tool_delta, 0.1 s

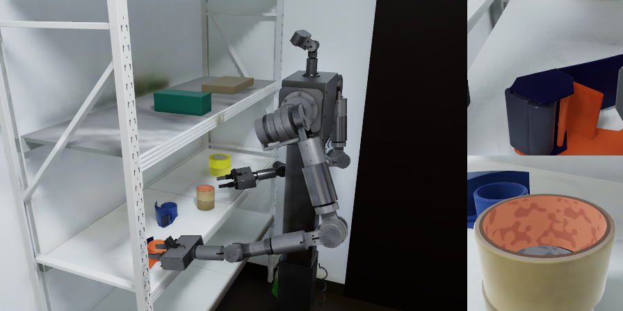R -62 779 1766, -98 13 -14, -14 0 99, 80. L -277 808 1236, -91 20 35, 36 -1 93, 53. Camera 900, 0 34 94, 100 0 0

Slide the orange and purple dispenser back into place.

L505503505498500500498
